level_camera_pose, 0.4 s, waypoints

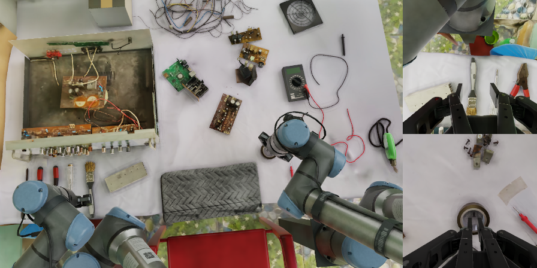R 246 1183 180, 0 100 1, 76 0 -65, 11. L -388 1091 -7, 1 100 -7, -99 0 -16, 48. Camera 1222, 0 98 20, 100 0 0
R562796295500600501576500435011 L403773248501600493401500484048

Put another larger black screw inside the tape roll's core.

R588794323500600500579500439010
